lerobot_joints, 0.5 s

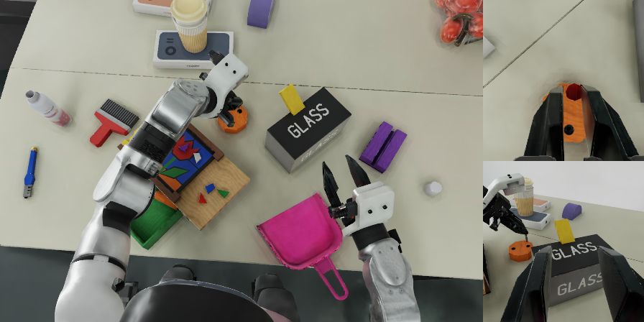R joints 8 -31 -18 -47 41 37 13, 288 -139 181, 89 46 -5, 46 -89 4, 33. L joints -72 22 -28 40 -21 57 -29, 439 45 76, 51 -43 -75, -63 -77 1, 12. Camera 70 -22 728, 34 6 -94, 16 -99 0
{"right_j1.pos": 8.2, "right_j2.pos": -31.0, "right_j3.pos": -17.7, "right_j4.pos": -47.1, "right_j5.pos": 40.8, "right_j6.pos": 36.7, "right_j7.pos": 13.1, "right_grip.pos": 41, "left_j1.pos": -71.9, "left_j2.pos": 22.0, "left_j3.pos": -27.8, "left_j4.pos": 40.4, "left_j5.pos": -21.3, "left_j6.pos": 56.6, "left_j7.pos": -29.4, "left_grip.pos": 14}

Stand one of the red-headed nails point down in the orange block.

{"right_j1.pos": 8.2, "right_j2.pos": -31.0, "right_j3.pos": -17.7, "right_j4.pos": -47.1, "right_j5.pos": 40.8, "right_j6.pos": 36.7, "right_j7.pos": 13.1, "right_grip.pos": 42, "left_j1.pos": -71.2, "left_j2.pos": 21.7, "left_j3.pos": -28.3, "left_j4.pos": 40.8, "left_j5.pos": -20.9, "left_j6.pos": 55.0, "left_j7.pos": -29.3, "left_grip.pos": 0}
